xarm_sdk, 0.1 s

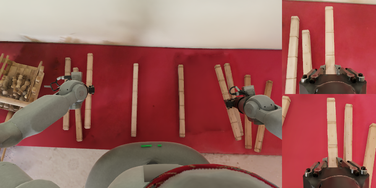R 424 -359 69, 34 7 -94, 21 -98 0, 20. L 470 307 70, 34 2 -94, 5 -100 0, 22. Camera 114 47 1247, 27 1 -96, 2 -100 0
right.set_servo_cartesian([424.1, -358.9, 69.0, 179.9, -20.2, 12.3])
right.set_gripper_position(176)
left.set_servo_cartesian([469.9, 307.5, 70.3, -180.0, -20.1, 2.7])
left.set_gripper_position(191)

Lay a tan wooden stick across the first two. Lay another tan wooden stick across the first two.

right.set_servo_cartesian([425.9, -354.0, 69.9, 180.0, -20.3, 12.2])
right.set_gripper_position(4)
left.set_servo_cartesian([467.9, 301.4, 71.5, -180.1, -20.2, 2.7])
left.set_gripper_position(0)
